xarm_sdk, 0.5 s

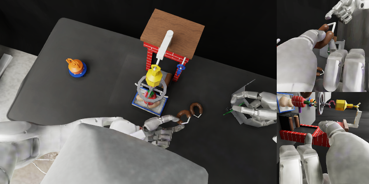R 437 -264 268, -26 90 -35, -73 6 69, 28, tips -46 -79 196, -44 -113 195, -22 -77 96, -3 -81 91, 17 -87 82. L 352 -117 199, 52 -65 55, -31 -75 -59, 13, tips -38 91 190, -38 112 191, -17 82 97, 2 84 90, 22 86 82. Camera 197 -12 875, 30 9 -95, 28 -96 0
right.set_servo_cartesian([437.3, -263.7, 268.5, 117.3, 39.5, -145.9])
right.set_gripper_position(251)
right.move_thumb(-46.4, -79.5, 195.5)
right.move_index(-43.8, -112.6, 194.8)
right.move_middle(-22.4, -77.5, 96.0)
right.move_ring(-3.2, -81.5, 91.0)
right.move_little(16.6, -86.7, 82.2)
left.set_servo_cartesian([351.6, -116.9, 199.2, -46.9, -36.4, -170.2])
left.set_gripper_position(114)
left.move_thumb(-38.0, 91.4, 190.1)
left.move_index(-38.0, 112.0, 190.9)
left.move_middle(-16.6, 81.8, 97.3)
left.move_ring(1.8, 83.6, 90.2)
left.move_little(22.1, 85.8, 82.1)

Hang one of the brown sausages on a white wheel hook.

right.set_servo_cartesian([437.5, -263.9, 268.5, 117.2, 39.5, -145.9])
right.set_gripper_position(273)
right.move_thumb(-46.0, -80.3, 195.2)
right.move_index(-43.5, -111.9, 194.5)
right.move_middle(-22.4, -77.6, 95.9)
right.move_little(16.5, -86.8, 82.1)
left.set_servo_cartesian([396.8, -87.3, 186.3, -15.7, -64.4, -178.8])
left.set_gripper_position(0)
left.move_index(-37.9, 112.0, 190.9)
